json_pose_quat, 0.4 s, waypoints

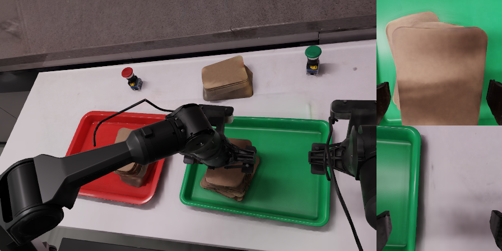R 257 -301 130, 35 -1 -93, -4 -100 0, 99. L 272 -48 84, 17 -2 -99, -13 -99 0, 99. Camera 10 -212 716, 46 34 -82, 14 -94 -31
{"right": {"position": [0.257, -0.301, 0.130], "rotation": [0.003, 0.983, -0.022, 0.180], "gripper": 0.099}, "left": {"position": [0.272, -0.048, 0.084], "rotation": [0.005, 0.994, -0.067, 0.085], "gripper": 0.099}}

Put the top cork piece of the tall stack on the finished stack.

{"right": {"rotation": [0.004, 0.983, -0.021, 0.180], "gripper": 0.100}, "left": {"position": [0.278, 0.009, 0.122], "rotation": [0.005, 0.993, -0.079, 0.088], "gripper": 0.100}}
